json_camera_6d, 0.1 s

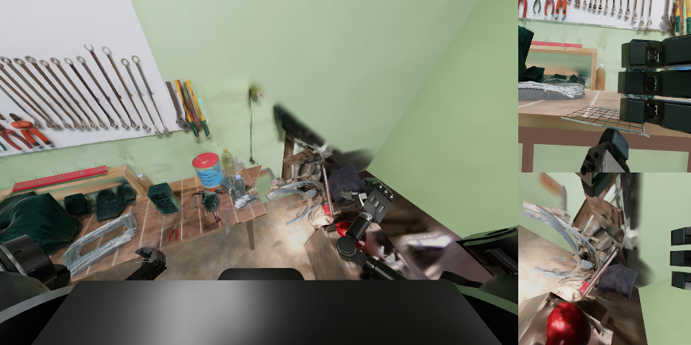R 487 106 762, -19 14 97, -98 7 -20, 114, tips -112 -40 144, -161 -173 131, -136 -196 131, -109 -214 122. L -584 439 759, -73 -35 59, 45 -89 2, 16, tips -111 72 125, -92 91 121, -68 108 122, -45 127 114. Base. Camera 837, -1 -73 -68
{"right": {"position": [0.487, 0.106, 0.762], "rotation": [0.098, 0.987, -0.127, -0.977, 0.071, -0.202], "gripper": 0.114, "thumb": [-0.112, -0.040, 0.144], "index": [-0.161, -0.173, 0.131], "middle": [-0.136, -0.196, 0.131], "ring": [-0.109, -0.214, 0.122]}, "left": {"position": [-0.584, 0.439, 0.759], "rotation": [-0.518, -0.280, -0.808, 0.446, -0.895, 0.024], "gripper": 0.016, "thumb": [-0.111, 0.072, 0.125], "index": [-0.092, 0.091, 0.121], "middle": [-0.068, 0.108, 0.122], "ring": [-0.045, 0.127, 0.114]}, "base": [0.000, 0.000, 0.000]}

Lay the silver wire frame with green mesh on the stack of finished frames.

{"right": {"position": [0.487, 0.106, 0.762], "rotation": [0.098, 0.987, -0.127, -0.977, 0.071, -0.202], "gripper": 0.114, "thumb": [-0.112, -0.040, 0.144], "index": [-0.161, -0.173, 0.131], "middle": [-0.137, -0.196, 0.131], "ring": [-0.109, -0.214, 0.123]}, "left": {"position": [-0.587, 0.437, 0.760], "rotation": [-0.508, -0.282, -0.814, 0.449, -0.893, 0.029], "gripper": 0.015, "thumb": [-0.111, 0.072, 0.126], "index": [-0.092, 0.092, 0.121], "middle": [-0.068, 0.108, 0.122], "ring": [-0.045, 0.127, 0.114]}, "base": [0.000, 0.000, 0.000]}
